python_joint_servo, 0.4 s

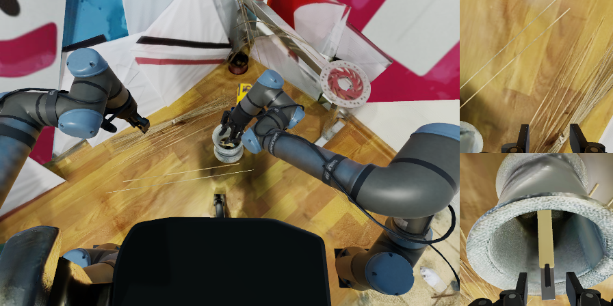R joints -44 -120 -89 -49 124 109, 478 31 148, -29 49 -82, -87 -50 0, 40. L joints -92 -85 -102 -82 88 -152, 453 324 279, 0 0 -100, 50 86 0, 42. Camera 73 3 986, 37 1 -93, 1 -100 0
right.servo_j([-0.776, -2.095, -1.557, -0.854, 2.173, 1.906])
right.gripper.move(0.040)
left.servo_j([-1.601, -1.489, -1.778, -1.430, 1.543, -2.648])
left.gripper.move(0.042)

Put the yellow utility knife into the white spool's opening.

right.servo_j([-0.779, -2.073, -1.536, -0.900, 2.173, 1.902])
left.gripper.move(0.043)
